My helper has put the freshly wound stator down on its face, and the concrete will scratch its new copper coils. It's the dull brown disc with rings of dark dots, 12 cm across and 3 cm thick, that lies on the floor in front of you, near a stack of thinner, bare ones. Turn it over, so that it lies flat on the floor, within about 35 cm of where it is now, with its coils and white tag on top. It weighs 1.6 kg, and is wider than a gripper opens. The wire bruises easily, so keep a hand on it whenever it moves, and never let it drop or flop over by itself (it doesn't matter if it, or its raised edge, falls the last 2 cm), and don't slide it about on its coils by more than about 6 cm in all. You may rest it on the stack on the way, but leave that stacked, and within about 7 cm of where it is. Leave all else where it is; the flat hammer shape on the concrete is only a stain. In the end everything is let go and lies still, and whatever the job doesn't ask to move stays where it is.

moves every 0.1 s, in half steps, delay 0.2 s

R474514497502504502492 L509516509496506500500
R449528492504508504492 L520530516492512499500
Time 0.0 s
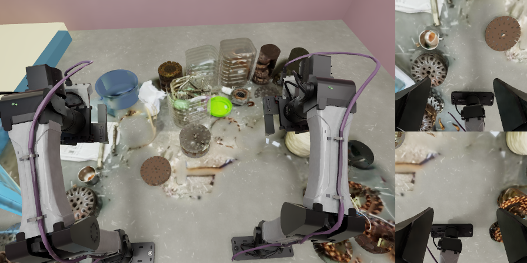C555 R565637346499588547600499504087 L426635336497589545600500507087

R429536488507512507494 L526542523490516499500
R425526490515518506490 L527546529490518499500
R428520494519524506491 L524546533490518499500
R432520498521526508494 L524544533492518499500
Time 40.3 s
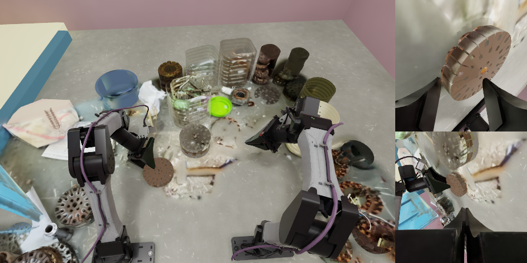C555 R544660352447570548554572456000 L455704347562576482572435475058

L515506492497500494500
L515506492495500493500
L515506492495500493500
L515506494495500493500
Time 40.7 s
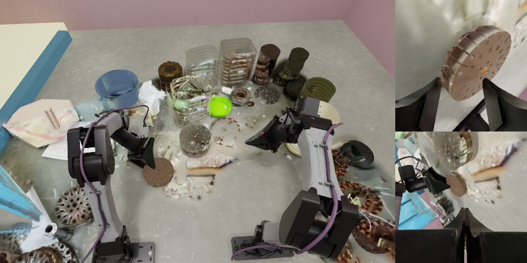C555 R544660352447570548554572456000 L455704347562577482572436475058

L515506492495500493500
L515506494495500493500
L519500492495500493500
L521494490495500493500
L525492489493500491500
L530492487493500491500
L530492487493500491500
L530492487493500491500
L530492487493500489500
L528492487493500489500
L527492489491500489500
L527492489491500489500
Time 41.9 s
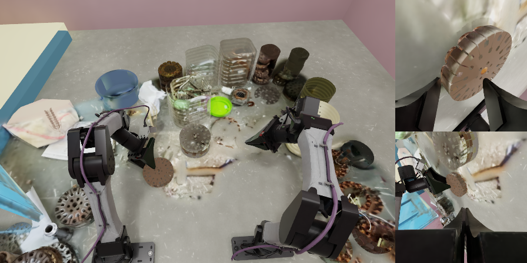C555 R544660352447570548554572456000 L455704347561577482573437474059

L530492487491500489500
L527492489491500489500
L527492489491500489500
L527492489491500489500
L529492489491500489500
L527492489491500489500
L527492489491500489500
L515488494493500491500
L502486500494500495500
L496478502497500506514
L492468503502500514514
L492462503507500527519
L488460503514500540511
L488464503517498548511
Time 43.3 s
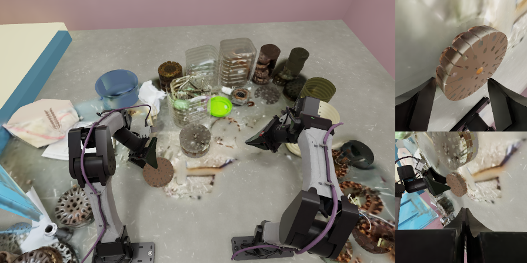C555 R544660352447570548554572456000 L457703347560578481574437474073

L486478502518496554506
L486492502518494554500
L484502502518492556500
L483508506518492556500
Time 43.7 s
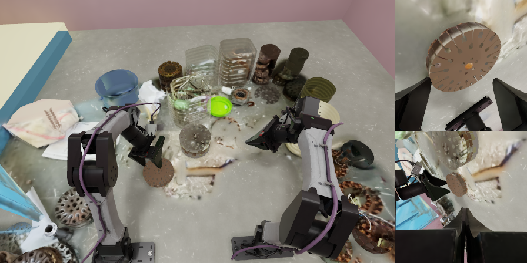C555 R544660352447570548554572456000 L459698346543589487583455467086

L476512517520492555500
L471512525519492546500
L469510527516492534500
L469508527515492524500
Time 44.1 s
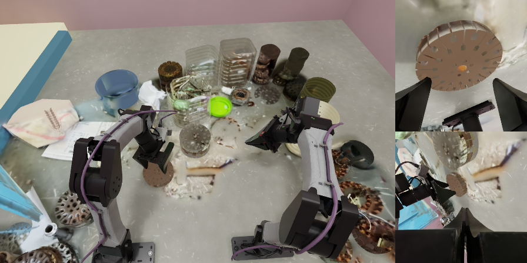C555 R544660352447570548554572456000 L462700342523597490590475464086

L471508523512494515500
L475510523513494513500
L475514521511496513500
L475514521509496513500
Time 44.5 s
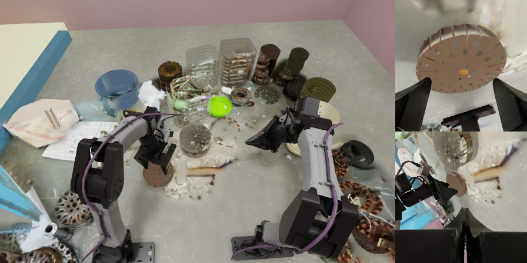C555 R544660352447570548554572456000 L462701343517598492592481466086

L476512519509498511500
L474512519507498511500
L474512519507498511500
L474512519507498511500
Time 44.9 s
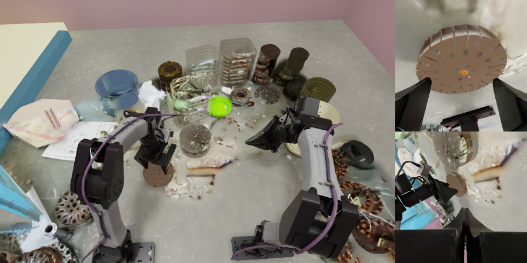C555 R544660352447570548554572456000 L462701343516598493592482466086

L474512519507498511500
L478512518507498511500
L480512516507500509500
L480510516507500509500
L480510516505500509500
L480510516505500509500
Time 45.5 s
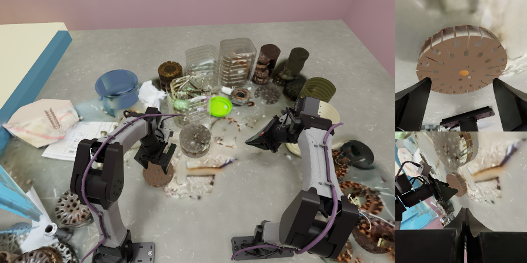C555 R544660352447570548554572456000 L462701343516599494593483467086

L480510516505502509500
L480510516505502509500
L480510516505502509500
L480510516505502509500
L480510516505502509500
L480510516505502509500
L482496514505502509500
L488480513505502509500
L485480512503500506500
L485478508
L489480507
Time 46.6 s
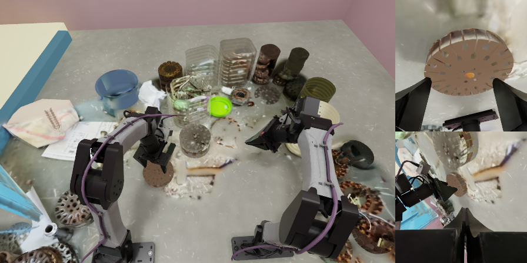C555 R544660352447570548554572456000 L461702345512599497593488466086

L493480507
L499486506
L502492504
L502492504
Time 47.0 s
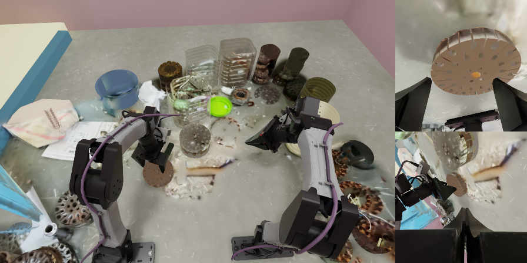C555 R544660352447570548554572456000 L459702345510599497594489466086

L504496504
L504502500
L504504498
L504506496
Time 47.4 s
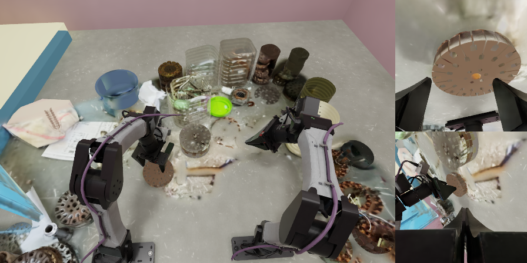C555 R544660352447570548554572456000 L459702346511599498593490466086

L503506492494500497500
L503504492494500497500
L503500490494500497500
L503500492494500497500
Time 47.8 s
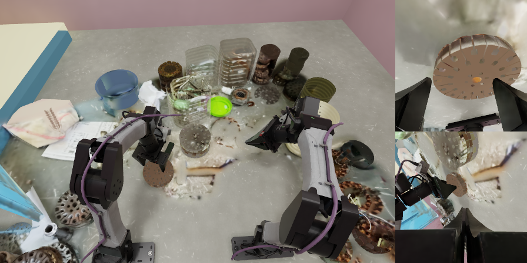C555 R544660352447570548554572456000 L459703347511599500593490466086

L503498490494500497500
L503498490494500497500
L503498490494500497500
L501498490494500497500
L501498492494500499500
L501496492
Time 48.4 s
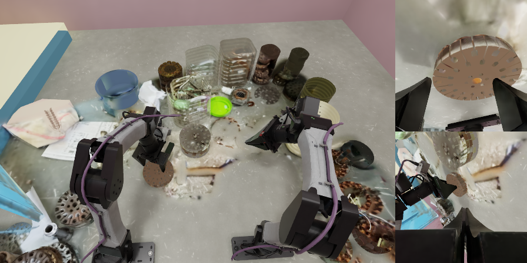C555 R544660352447570548554572456000 L459703347511599500593490466086

L501496492
L500494496
L502494500
L502494502
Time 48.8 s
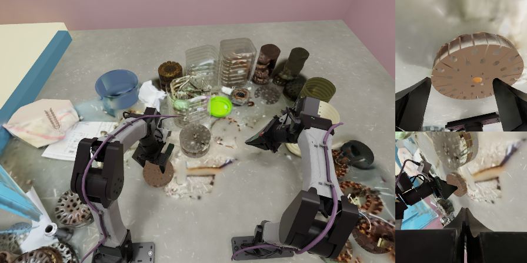C555 R544660352447570548554572456000 L459704345510599497593489466086

L504494504
L503494506
L503496506
L502498504
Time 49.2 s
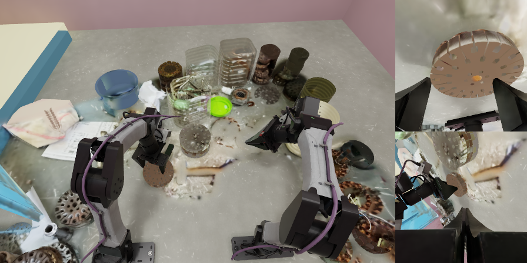C555 R544660352447570548554572456000 L459703345510599496594489466086

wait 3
L507510495498502500500
L511520489496502502500
L513528487494502501500
L514536483492502503500
L514534483492502503495
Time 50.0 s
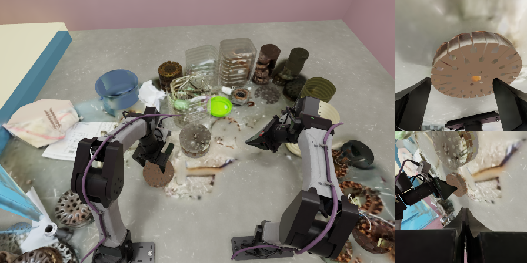C555 R544660352447570548554572456000 L459703345511599496593489466086

L514534483494502503500
L514536481494502503489
L516540480491502505489
L519538478493502505485
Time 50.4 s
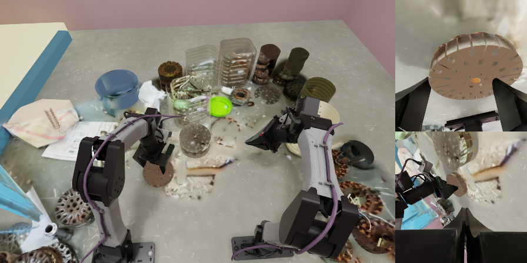C555 R544660352447570548554572456000 L459704345511599495593488466085

L521538478493500507487
L525536477493500509487
L527532475494500513487
L531528473496500516490
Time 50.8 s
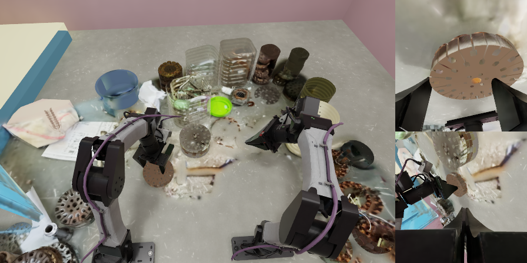C555 R544660352447570548554572456000 L459704345511599495593488466083

L535526472498500520490
L539524472500500520490
L542524470500498520490
L537522474498496514490
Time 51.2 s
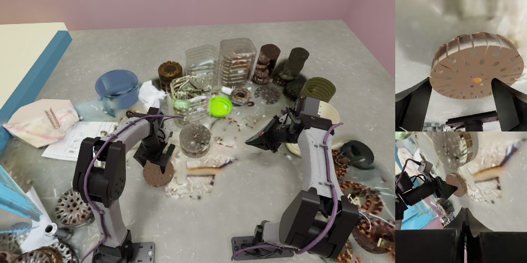C555 R544660352447570548554572456000 L459703345505600497593494465082

L533520478499496508490
L527520479496494502490
L522518482496496498490
L524518483496496498491
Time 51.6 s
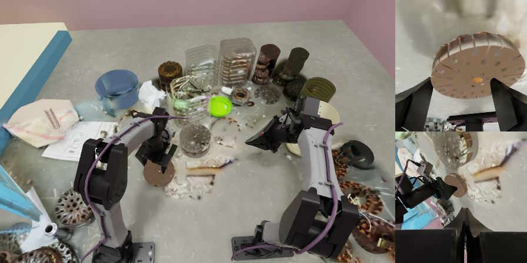C555 R544660352447570548554572456000 L460702345498600499593501464079

L524518483496496498491
L526518483496496498493
L522516484
L510516487
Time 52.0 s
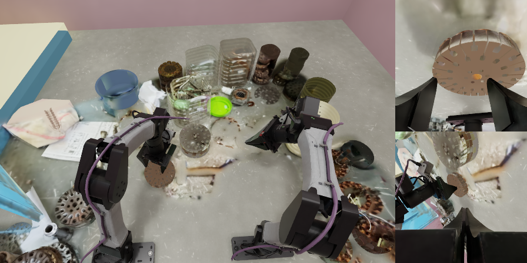C555 R544660352447570548554572456000 L461702345499600499593501464070

L505516489
L505514491
L504508498
L504506502
